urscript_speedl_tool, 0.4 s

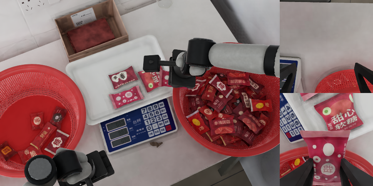R 104 1020 501, -15 98 10, 8 -9 99, 35. L -140 1052 226, -2 100 1, -90 -2 -44, 89. Camera 1181, 0 91 41, 100 0 0

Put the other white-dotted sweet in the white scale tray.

speedl(in_tool([0.265, 0.013, 0.066, -0.17, 0.08, -0.55]), a=5) # right
rq_move(168) # right
speedl(in_tool([0.000, 0.000, 0.000, 0.00, 0.00, 0.00]), a=5) # left
rq_move(3) # left
